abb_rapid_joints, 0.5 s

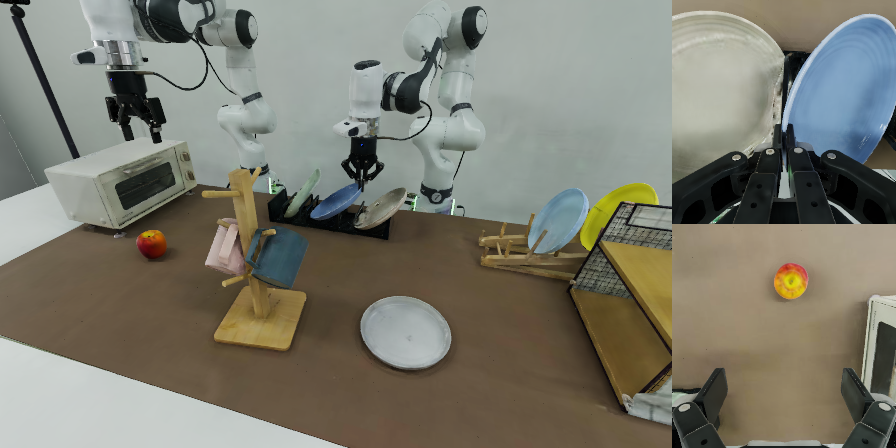R joints 2 -2 2 -103 1 104 7, 567 -356 308, 6 2 -100, -6 -100 -3, 88. L joints -9 -29 -31 -151 -18 124 -26, 305 153 134, 0 -1 -100, 4 -100 1, 5. Camera 1190 318 529, -83 -23 -51, -27 96 0
T_ROB_R: MoveAbsJ [1.6,-1.9,1.7,-103.1,1.4,104.4,6.8], vmax, fine, tool0;
T_ROB_R: g_MoveTo 88.2;
T_ROB_L: MoveAbsJ [-9.0,-29.3,-30.7,-150.5,-17.8,123.8,-25.9], vmax, fine, tool0;
T_ROB_L: g_MoveTo 5.0;

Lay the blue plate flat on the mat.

T_ROB_L: MoveAbsJ [-8.6,-38.0,-22.9,-143.1,-14.3,106.6,-21.1], vmax, fine, tool0;
T_ROB_L: g_MoveTo 0.3;
